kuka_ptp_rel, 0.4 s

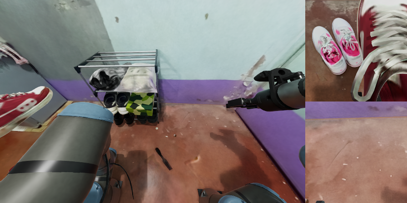R joints -72 -53 -110 -78 83 16, 371 -366 430, 51 0 -86, -1 -100 -1, 87. L joints 7 -72 -78 -123 64 95, 219 627 524, 47 0 -88, 3 -100 1, 13. Camera 77 8 762, 69 8 -72, 7 -100 -4

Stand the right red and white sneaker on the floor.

L: PTP_REL {A1 3.64, A2 -1.34, A3 -14.33, A4 13.79, A5 0.24, A6 4.51}
L: GRIP(0.5)
